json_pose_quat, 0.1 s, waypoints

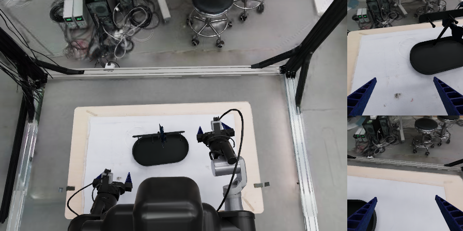R 443 -217 218, 80 13 -58, 15 -99 -1, 103. L 239 219 208, 80 -12 -59, -14 -99 1, 103. Camera 75 -47 1469, 32 0 -95, -3 -100 -1
{"right": {"position": [0.443, -0.217, 0.218], "rotation": [0.038, -0.887, -0.066, -0.456], "gripper": 0.103}, "left": {"position": [0.239, 0.219, 0.208], "rotation": [0.036, 0.889, -0.061, 0.452], "gripper": 0.103}}

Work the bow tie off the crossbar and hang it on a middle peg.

{"right": {"position": [0.441, -0.205, 0.225]}}
